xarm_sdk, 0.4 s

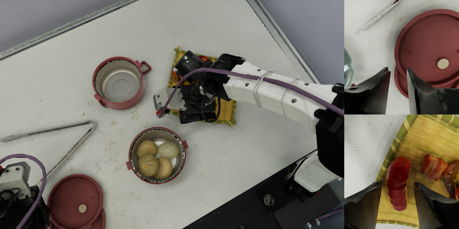R 313 -181 34, 7 26 -96, 96 -28 -1, 46. L 263 300 81, 40 -13 -90, -30 -96 1, 24. Camera 158 2 775, 23 -14 -96, -48 -88 1
right.set_servo_cartesian([313.4, -180.6, 33.6, -179.6, -15.3, 73.6])
right.set_gripper_position(446)
left.set_servo_cartesian([263.5, 300.4, 80.7, 179.4, -25.2, -17.0])
left.set_gripper_position(231)

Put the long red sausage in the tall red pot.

right.set_servo_cartesian([313.3, -180.3, 30.9, -179.3, -15.2, 73.1])
right.set_gripper_position(261)
left.set_servo_cartesian([263.2, 300.3, 80.6, 179.4, -25.2, -16.9])
left.set_gripper_position(228)
